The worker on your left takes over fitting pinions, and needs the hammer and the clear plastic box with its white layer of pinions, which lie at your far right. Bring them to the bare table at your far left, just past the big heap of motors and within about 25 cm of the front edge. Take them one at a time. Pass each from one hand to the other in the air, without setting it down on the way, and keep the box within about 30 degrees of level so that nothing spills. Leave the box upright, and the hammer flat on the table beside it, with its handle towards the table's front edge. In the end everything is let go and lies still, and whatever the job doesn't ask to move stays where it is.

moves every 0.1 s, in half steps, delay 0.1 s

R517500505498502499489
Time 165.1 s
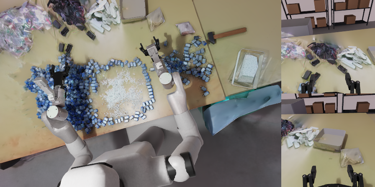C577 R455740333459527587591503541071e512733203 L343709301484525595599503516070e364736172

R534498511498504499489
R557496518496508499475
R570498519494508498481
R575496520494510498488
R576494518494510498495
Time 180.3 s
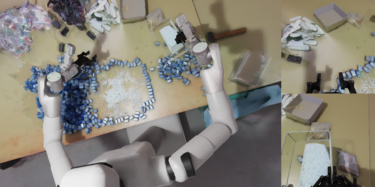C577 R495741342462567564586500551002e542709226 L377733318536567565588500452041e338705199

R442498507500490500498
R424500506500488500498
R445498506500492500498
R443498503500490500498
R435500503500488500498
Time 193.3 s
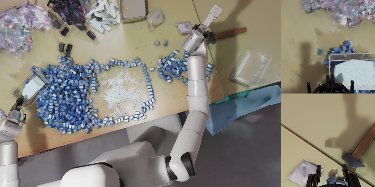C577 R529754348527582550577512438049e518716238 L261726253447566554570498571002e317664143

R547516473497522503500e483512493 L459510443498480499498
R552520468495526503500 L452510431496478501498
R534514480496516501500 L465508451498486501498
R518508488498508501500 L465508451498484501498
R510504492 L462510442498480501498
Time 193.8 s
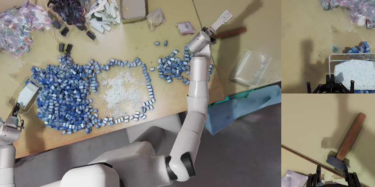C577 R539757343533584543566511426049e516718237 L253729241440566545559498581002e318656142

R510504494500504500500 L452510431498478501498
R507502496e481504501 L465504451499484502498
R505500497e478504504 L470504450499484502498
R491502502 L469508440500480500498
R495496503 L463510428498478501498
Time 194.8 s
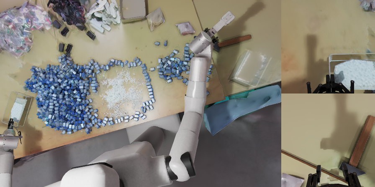C577 R541758342535584542565511425049e512719237 L238734213429567523529498596002e321650140

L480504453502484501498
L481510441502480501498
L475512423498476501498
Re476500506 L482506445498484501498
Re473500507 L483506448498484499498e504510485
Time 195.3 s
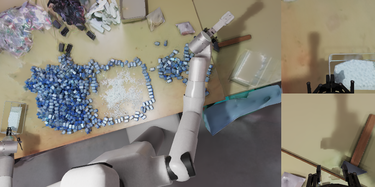C577 R541758342535584542565511425049e511719237 L234737199426567511513497599002e321650137

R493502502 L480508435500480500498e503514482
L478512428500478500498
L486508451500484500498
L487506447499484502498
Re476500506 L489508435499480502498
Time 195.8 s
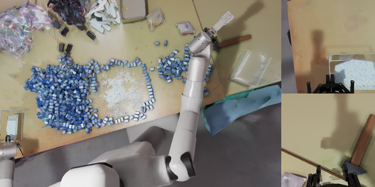C577 R541758342534584542565512425049e508720238 L230740186426567500498497600002e322652135

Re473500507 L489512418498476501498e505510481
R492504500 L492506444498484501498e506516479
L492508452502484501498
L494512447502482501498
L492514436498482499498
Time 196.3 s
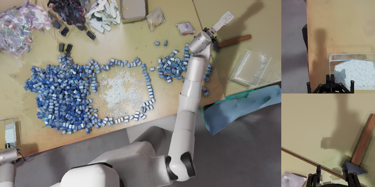C577 R540758342534584542565512425049e505720238 L229742171427567488481497598002e323653132

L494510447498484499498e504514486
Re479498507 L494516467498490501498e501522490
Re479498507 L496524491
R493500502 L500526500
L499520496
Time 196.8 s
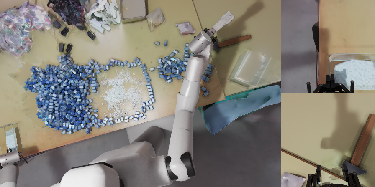C577 R540758342534584542565512425049e503720239 L228747163428567481473498596002e322657131

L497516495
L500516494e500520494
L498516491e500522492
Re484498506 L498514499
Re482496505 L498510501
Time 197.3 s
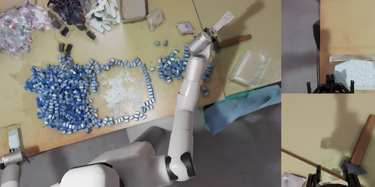C577 R541758342535584542565511425049e502720239 L228752162428567481472498596002e322660131

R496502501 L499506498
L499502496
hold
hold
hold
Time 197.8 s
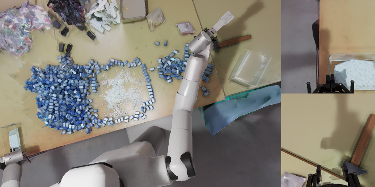C577 R541758342534584542565511425049e500719239 L228753162428567481473498596002e322660132

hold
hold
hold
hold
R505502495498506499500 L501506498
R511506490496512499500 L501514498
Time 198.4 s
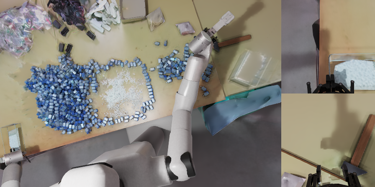C577 R541758342535584542564511424049e500719240 L228753162428567481472498596002e321661132

R521512483494522498500 L501534496
R530518475493530496500 L503546495
R535522470493534496500 L504548493
R535522470493536496500e475480522 L503542495
R534524472492536498500e478474527 L501530498
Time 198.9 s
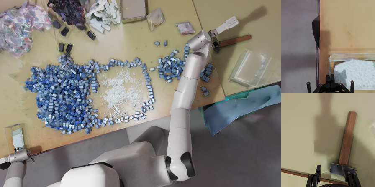C577 R549762336546584527545504411049e498717242 L228761161428567481472498596002e320663135

R523528477494532500500 L501520502
R525532484494522498500 L499510504502498501514
R527538491496514499500 L499506504502498501508
R523540498498506499500 L501502504502500499527
R519538499e506488510 L503502505501500498521
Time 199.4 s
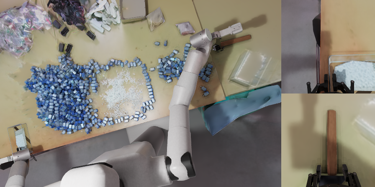C577 R555771332551585514526500403049e498713247 L228765161428567481472497596012e319666136

R513526499e495490509 L502500501500500500518
R499518502 L502500501500500500507
R498508501 L510486503
R500504500 L515472504498500499500
R502500499 L519458507
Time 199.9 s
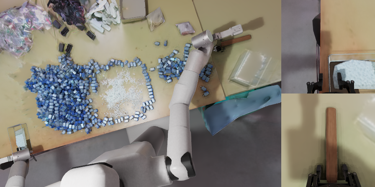C577 R557776332551585513526500403049e498711248 L229763161428567480472498596033e320665135

L518456509501500498500e520502458
L517460507e519506460
R504498499 L514468510502498499500
Re490494506 L512474509
Re488494505 L507482506
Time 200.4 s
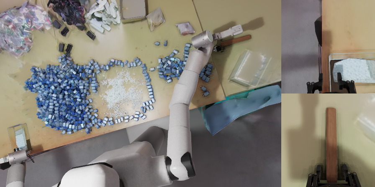C577 R558776331552584513525499403049e498711248 L233754162429567479472500596033e323665127

R491502504 L506486502
L506486502
L505484503e509510484
L506484502e509512484
L508486502
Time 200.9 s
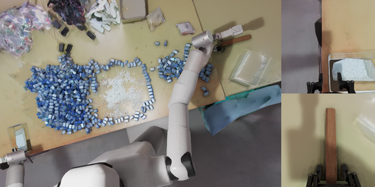C577 R557776331552585513525499403049e497711249 L234750163429567479472500596033e325665125

L506492502
L501496502
hold
hold
hold
R500500500500500500460
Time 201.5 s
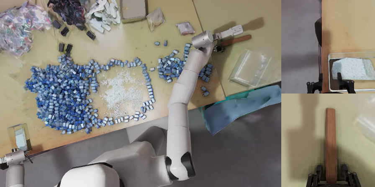C577 R557776332552585513525500403049e497710249 L235749163429567479472500596033e326665123

R500500500500500500460
R500500500500500500462
R500500500500500500477
R500500500500500500477
R500500500500500500477
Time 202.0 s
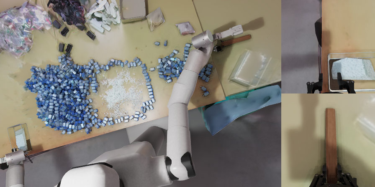C577 R557776332552585513525500403024e496710249 L235749163429567479471500596033e326665123

R500484500
R500466500
R509436505503498497490
R514418508508494494490
R530426512513484489490
R540442513515476483490e496532470
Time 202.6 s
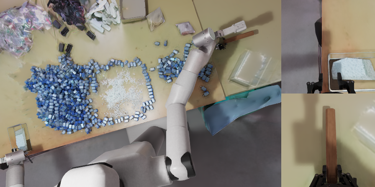C577 R559764333553583518530502405024e494712247 L235749163429567479471500596033e326665123

R543458510516474479490e507542458
R539462510518474480490
R533462507516472478490
R534460505517472476490
R521474499510482484490
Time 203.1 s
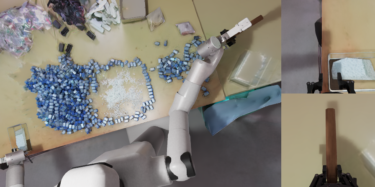C577 R566753337557569544553509416024e497721238 L235749163429567479471500596033e326665123

R512492493502496492490
R504496499
R501494502
R502496501
R502494501
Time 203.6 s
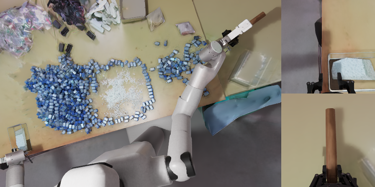C577 R568751337558566548558509419024e501724233 L235749163429567479471500596033e326665123

R502496501
R502496501
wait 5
R503484505506486491490 L503496511500506500500
R504468509515474483490 L506492522500510500500
R504466501516472479490 L513484545504518499510
R499472498513474481490 L518478563506526500510
R497484497508482488490 L514482547504520499507
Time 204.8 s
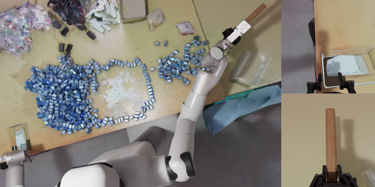C577 R568744339555554564571510430024e506728225 L237746170428568487481498598038e327665122

R493484496508482488490 L517484546504518499508
R484476500512478485490 L520480557504522499507
R486480498510482486490 L518482555504522499500
R485484496510482486490 L521480553505522497500
R476478498512478485490 L528480557507524498500
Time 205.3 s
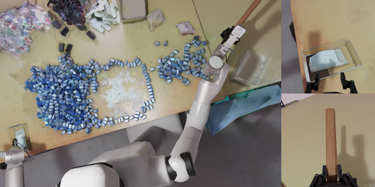C577 R564738340549540577583507444024e513731214 L242742183428569504500495600048e328665119

R479482494510480486490 L526480557507520498500
R475484491510480486490 L529482553505520497500
R467478491510480484490 L531478560507524496500
R467482491510482486490 L531480556507522496500
R465482493510480486490 L532480552505520497500
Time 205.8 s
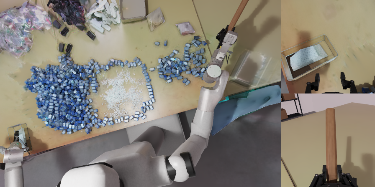C577 R557732339538526589592501461024e519731204 L249737197432570522520489597048e330664118

R461482490512480485490 L539480556505522495500
R463482490510482486490 L537480554505522495500
R458486489510480486490 L536480551507522496500
R454480488512480485490 L542480553508522494500
R456486486510482486490 L541482548506520493500
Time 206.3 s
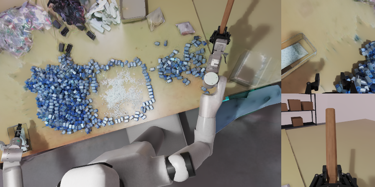C577 R546726337524511597597493477024e524730195 L259732211441572537538484591048e330664117

R454488486510482486490 L543482549506520493500e497492503
R448484486512480485490 L548482552506522493500e497490505
R450486486510480486490 L547486548504522493500
R450486485510480486490 L550486547506522493500
R447484482512480485490 L553484549506522491500
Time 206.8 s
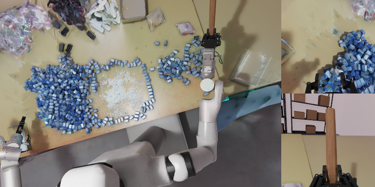C577 R533721334507499600598482493024e527729189 L270728223454573551553477582048e330664118

R447486482512482487490 L552486547506520491500
R447488482512482487490 L552484547506520491500
R443486481512482485490 L558484547506522491500
R445488481512482487490 L556484544506520491500
R444488479512482487490 L557486542507520489500
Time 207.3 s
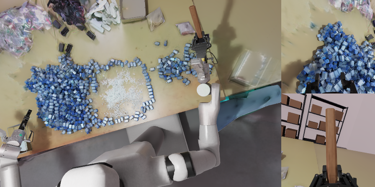C577 R519717330490487599595470506024e530727185 L283724234470573562565468569048e329664119

R442488478512482485490 L561486543507522489500
R444490479512482487490 L557486540507520489500
R444490479512482487490 L560486537505520489500
R440490476512480485490 L562486538506520487500
R444492477512482487490 L559488536507518489500
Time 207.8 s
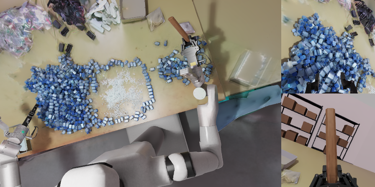C577 R504713324471478593588456517024e533725184 L298721243489571569572458555048e327665122

R444492477514484487490 L560490533507518489500
R438492475514482485490 L568490533506520487500
R446494477512484487490 L563492529506520487500
R448492478512484485490 L563492527506520487500
R442490476514482485490 L565492528506520485500
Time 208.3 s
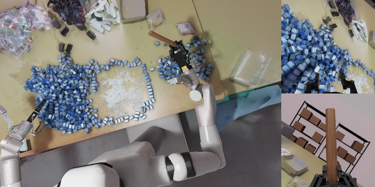C577 R488711318454472584578443524024e534724185 L314718251508567573575448540048e324666126

R446490479514484487490 L562492525506518485500
R446494477516484486490 L560494522506516485500
R443494474516482486490 L566494524506518485500
R451492481514484487490 L561496521504518486500
R449492480514486487490 L561496519504518485500
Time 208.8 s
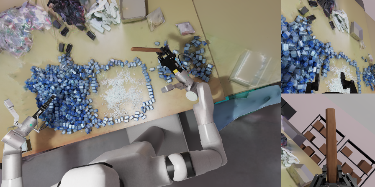C577 R473709310437469571565429527024e536724188 L330716257528561574573436525048e322666130

R443494474517484484490 L565496520507518483500
R452494479516486488490 L556500515504514486500
R452490479516484488490 L558500514504516485500
R445494475518482486490 L569498514505518481500
R454494479515486490490 L555504511504514485500
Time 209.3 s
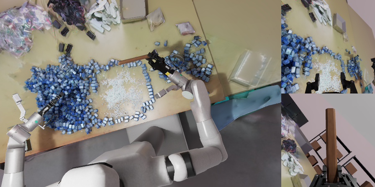C577 R459708303423470556551418525024e536724192 L345713261547552572566426510048e319667136

R455494482515488490490 L555504511505514483500
R444494477519484484490 L565502511505518481500
R457494482515486490490 L554504508502514486500
R457494482518486488490 L552504508502514484500
R446498477521484485490 L562500508506516479500
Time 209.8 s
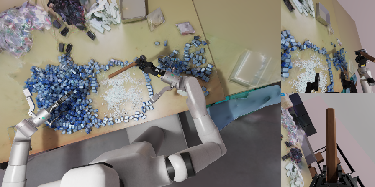C577 R446708297413473540537409518024e535724198 L360713264563540566555417498048e317668143

R459492483515488490490 L548506505502514484500
R460492485515488490490 L547508502503514482500
R447496475523484485490 L559504505504516476500
R459494483515488490490 L545508504502512484500
R460490485517488490490 L545508504502512484500
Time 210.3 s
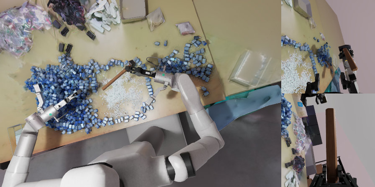C577 R433709290405480524522403507024e533725205 L374712265577525559539409488048e316670152

R447496475523484483490 L555504504504514476500
R463492484515488492490 L544508499502512484500
R466490487516490494490 L535510499502510484500e501528527
R459496483520488489490e501486542 L539504502503510480500e502532532
R460494485517488492490e507482543 L539510500501510482500
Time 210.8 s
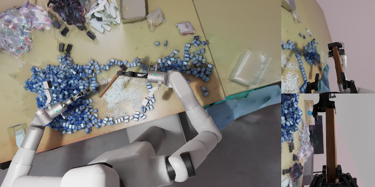C577 R423709284401489510511401493024e530725212 L384711266585510551523405480048e315674160

R472494490515490492490 L531508500502508484500
R477496494512492493490 L525504500502508486500
R479496494512494493490 L523508500501508488500
R482494497509494496490e503486526 L518506501501506490500
R485494496507496498490e507482527 L516506500500504492500
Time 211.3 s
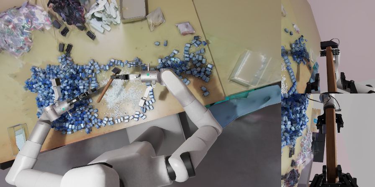C577 R416710280400496500504402482024e530722219 L391711266589497545509403477048e316679166

R491496502505498497490 L513506499
R491496502505498497490 L511506499499502496500
R488494499507496498490 L513504499500504494500
R486496498507496496490 L515504500502504492500
R491494502e507486519 L510504501
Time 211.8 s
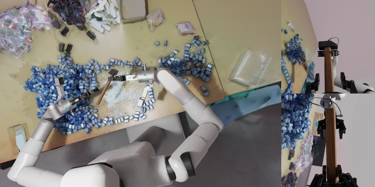C577 R413710278400500496501403477024e531720223 L394711265590492542503403475048e316681169

R497494503e511486513 L504506499
R500496506 L500504500
R500494506
R500492506
R500494506
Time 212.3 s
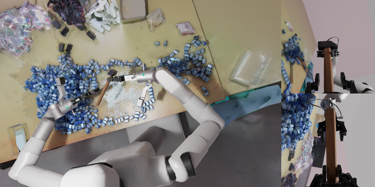C577 R412710278400501495500403476024e532718225 L394712266590491542502403475048e317682170

R501496504
R501498504
R499498502
hold
hold
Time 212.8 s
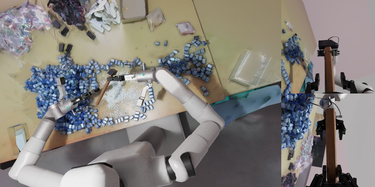C577 R412710279400500495501403476024e532718225 L394712265590491542501403475048e317682171

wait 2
L512500508
L523498514
L540496521
L545492525
L546490521
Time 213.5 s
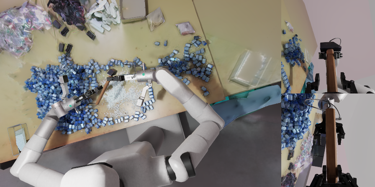C577 R412709279400500495501403476024e532718225 L400713269590491542502403476048e317683173

L527492514
L522492510
L522492512
L522492510
L518494509e505516505
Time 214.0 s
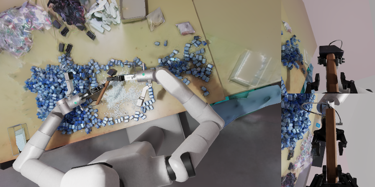C577 R412709279400500495501403476024e532718225 L407712272590491542502403476048e319685178

L514494508e505516503
L513496506
L513496506
L513496506
L511496505
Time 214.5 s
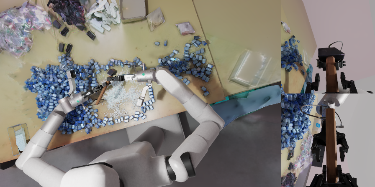C577 R412709279400500495501403476024e532718225 L410711274590491542502403475048e320687180

L505496503500500500460
L502496501500500500460
L500496500500500500462
L500500500500500500476
L499500502500500500476
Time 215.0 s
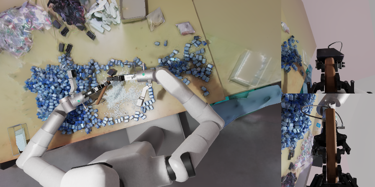C577 R412710279400501495500403476024e532718225 L411711274590490542501403475024e320688180

L500498500500500500476
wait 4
R500500500500500500522
R500500500500500500522
R500500500500500500519
R501508502501500498505 L498496499
R501508502 L498496499
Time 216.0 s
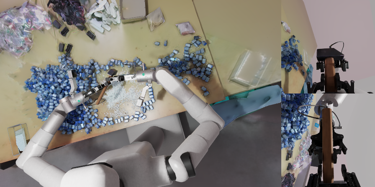C577 R412708278400499495502403476044e532718225 L411711274590491542502403476024e320687180

R501506502
R499504502
R516504502
R534502503
R557504503 L489498501499498502490
R570504500 L479498501500498506490
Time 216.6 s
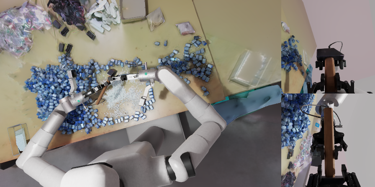C577 R416709279400499495502403476045e535716224 L411711274590491542502403476024e320687180

R574506501e564454486 L473498499500496506490
R564506501e558450491 L455496496501494511490
R554508500 L436498493502492515490
R546506498 L427496495502490517490e486482451
R529506500 L429496493502490517490e489482449
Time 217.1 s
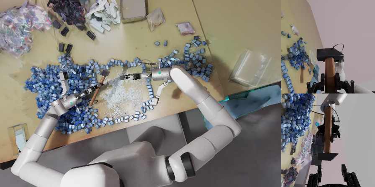C577 R432708280400499495502403476045e546708222 L400711273589499546512404476024e317683173

R513506499e518476503 L428498489500490516490
R506504500e517476507 L427502487499490518490
R504502499 L452496493501492511490
L453496491501492511490
L442500484500492515490
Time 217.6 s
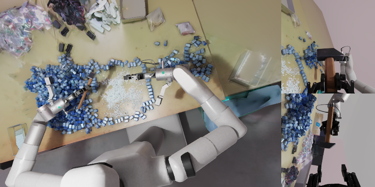C577 R434709280400500495502403476045e549704222 L384712271584511553526406478024e316678162

L426502484501490519490
Re509486505 L453498491503494511490
Re509484506 L453498491501494511490
L440502486500492515490
L424504482501488519490
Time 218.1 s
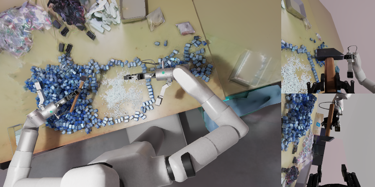C577 R435709280400500495501403476045e550703222 L370713267579521557539410479024e315674155

L449500488501492513490
L452502487501492511490
L441504482502492515490
L425506478501488519490
Re507486506 L447502488501492513490
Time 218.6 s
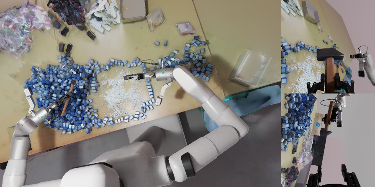C577 R435709280400500495501403476045e550702223 L355715262571531563552416482024e316670146

Re507484506 L450504486501492511490
L441506480502492515490
L426510476501488519490
L448506484501492513490
L450504485501492511490
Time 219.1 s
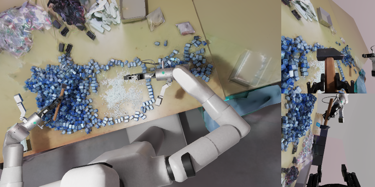C577 R435709280400500495501403476045e551701223 L340717257562539568564424486024e318666140

L441508480502490515490
L426512474501488519490
L451510481499492510490
L452510479499492510490
L443514474500492515490
